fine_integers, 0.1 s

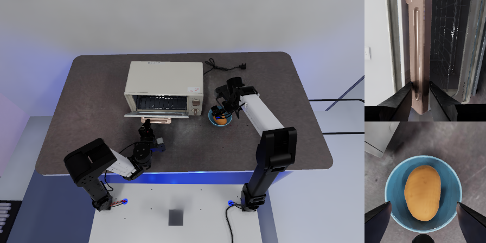R 395 -221 115, 32 15 -94, 43 -90 0, 73. L 319 127 142, 100 0 0, 0 -2 -100, 20. Camera -128 -34 917, 50 1 -86, 1 -100 -1
39542,-22065,11480,-29382,-6704,-5313,7349,31928,12696,14154,-12232,11980,-12308,1952

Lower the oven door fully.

39528,-22041,11457,-29379,-6687,-5320,7440,31066,12821,12291,-12266,12464,-11978,3564
